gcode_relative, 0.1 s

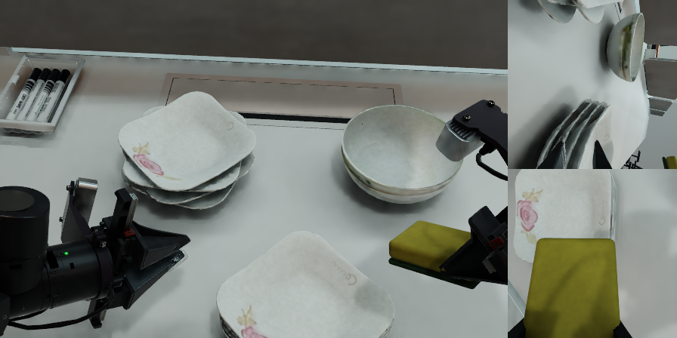R 264 -189 201, 10 48 -87, 72 -64 -26, 47. L 322 85 95, 58 -71 -40, 26 -30 92, 19. Camera -25 -28 609, 67 5 -74, 8 -100 0

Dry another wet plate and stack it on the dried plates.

T1 G91 G1 X0.0 Y0.0 Z0.0 A0.0 B0.0 C0.0 S2.4
T2 G91 G1 X4.5 Y1.3 Z-0.5 A-0.2 B0.7 C3.5 S18.0
